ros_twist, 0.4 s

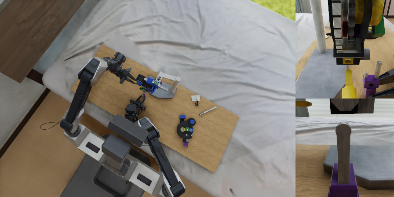R 380 86 43, 92 3 -39, 4 -100 2, 24. L 429 177 128, 2 -87 -50, -100 -3 1, 14. Camera 148 -81 1229, 20 11 -97, 49 -87 0

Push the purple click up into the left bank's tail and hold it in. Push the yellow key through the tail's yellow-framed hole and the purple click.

right_twist: {linear: {x: 0.018, y: -0.007, z: -0.004}, angular: {x: 0.00, y: 0.00, z: -0.01}}
right_gripper: {position: 0.000}
left_twist: {linear: {x: 0.000, y: 0.000, z: 0.000}, angular: {x: 0.00, y: 0.00, z: 0.00}}
left_gripper: {position: 0.000}
